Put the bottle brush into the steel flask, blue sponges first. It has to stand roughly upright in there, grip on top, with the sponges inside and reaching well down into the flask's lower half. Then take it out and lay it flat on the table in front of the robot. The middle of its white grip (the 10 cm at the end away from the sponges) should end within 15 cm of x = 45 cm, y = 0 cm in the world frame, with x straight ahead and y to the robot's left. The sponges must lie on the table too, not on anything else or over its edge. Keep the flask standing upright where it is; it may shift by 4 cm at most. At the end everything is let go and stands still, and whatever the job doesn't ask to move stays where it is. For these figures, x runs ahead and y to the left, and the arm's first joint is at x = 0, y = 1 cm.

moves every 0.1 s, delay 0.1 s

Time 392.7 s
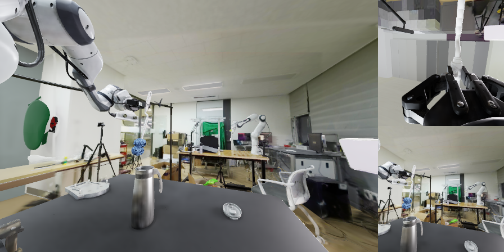C495 R444462393582514444556503583021e397422323

R503504481493499485490
R503504483495499487490
R503504484496499489490
R503504487497499491490
R503504488497499492490
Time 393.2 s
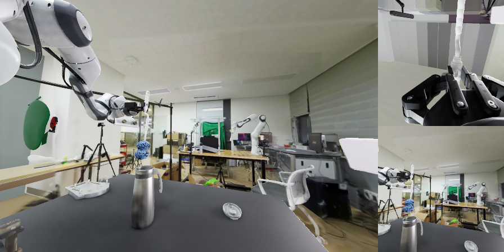C495 R445463388582496443557503582021e395423323

R502504490498499494490
R502505492499498495490
R501511494500498496490
R501517495501498496490
R501525496502498497490
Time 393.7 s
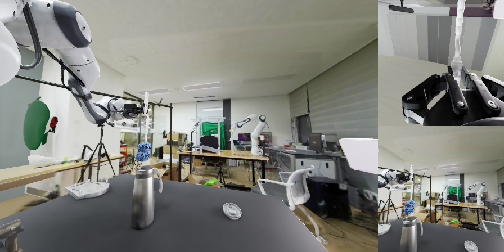C495 R445465387582490444557503582021e394424323

R501533496502499498490
R501543496
R501553496
R502558496503499501490
R502560496503499501490
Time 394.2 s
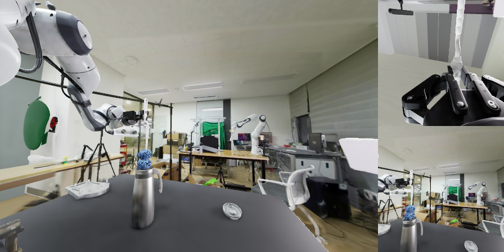C495 R445475386582486444557502582021e392429326

R503558496503499502490
R503558496504500502490
R503558496504500503490
R502556496504500503490
R501557497505501503490
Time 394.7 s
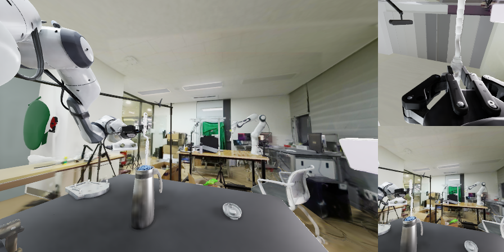C495 R445493386583484446555503583021e390437331

R500557498505501503490
R500555499505501503490
R500544499505502503490
R500539498505502503490
R500535498505502503490
